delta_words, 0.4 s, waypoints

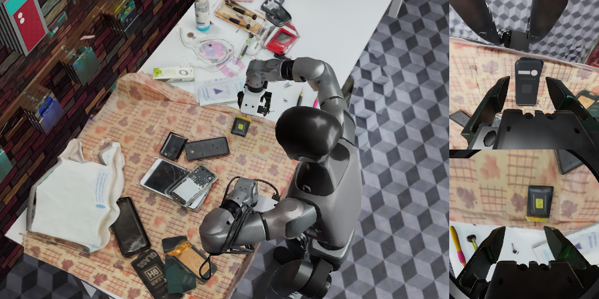R 89 1635 1100, -2 99 -14, -96 2 29, 65. L 76 1633 735, 13 99 -5, -33 -1 -94, 62. Camera 1684, 0 86 51, 100 0 0

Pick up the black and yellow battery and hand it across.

R left 28 down 7 near 7 tipleft 1 open 1 L right 0 close 1
